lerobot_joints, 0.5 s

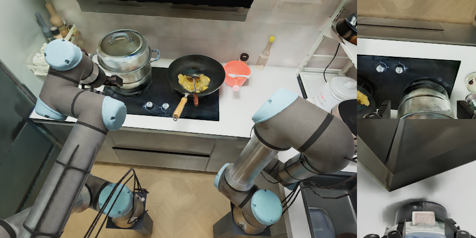R joints 49 -80 157 -209 -83 -7, 418 -423 71, 57 -34 -75, 51 86 0, 54. L joints 73 -126 111 -102 -82 -16, 373 343 424, 47 1 -88, -2 100 -1, 87. Camera -162 49 1031, 55 1 -84, 4 -100 1
{"right_j1.pos": 49.3, "right_j2.pos": -79.7, "right_j3.pos": 157.3, "right_j4.pos": -209.1, "right_j5.pos": -83.2, "right_j6.pos": -7.4, "right_grip.pos": 62, "left_j1.pos": 73.1, "left_j2.pos": -125.9, "left_j3.pos": 111.3, "left_j4.pos": -102.5, "left_j5.pos": -82.1, "left_j6.pos": -16.2, "left_grip.pos": 100}

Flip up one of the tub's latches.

{"right_j1.pos": 49.6, "right_j2.pos": -67.3, "right_j3.pos": 155.7, "right_j4.pos": -219.8, "right_j5.pos": -83.0, "right_j6.pos": -7.6, "right_grip.pos": 61, "left_j1.pos": 73.1, "left_j2.pos": -125.9, "left_j3.pos": 111.3, "left_j4.pos": -102.5, "left_j5.pos": -82.1, "left_j6.pos": -16.2, "left_grip.pos": 100}
